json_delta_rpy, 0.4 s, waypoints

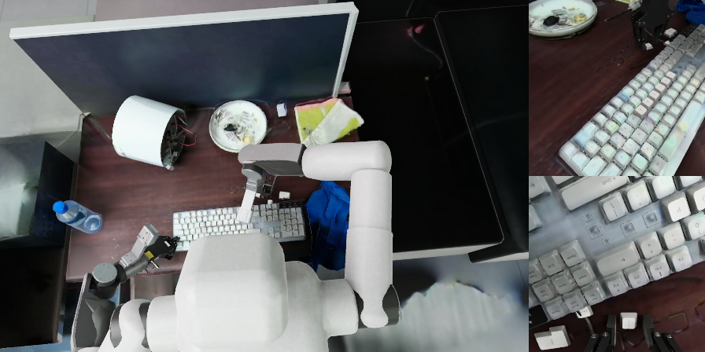R 382 -24 18, 0 0 -100, 41 91 0, 28. L 246 250 33, 49 -57 -65, -76 -65 0, 0. Camera 5 -33 1188, 35 -2 -94, -9 -100 -2

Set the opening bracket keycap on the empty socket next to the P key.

{"right": {"position": {"x": 0.7, "y": 0.1, "z": -5.3}, "rotation": {"roll": -0.1, "pitch": 0.0, "yaw": -0.4}, "grip": 0.15}, "left": {"position": {"x": -0.1, "y": 0.0, "z": 0.0}}}
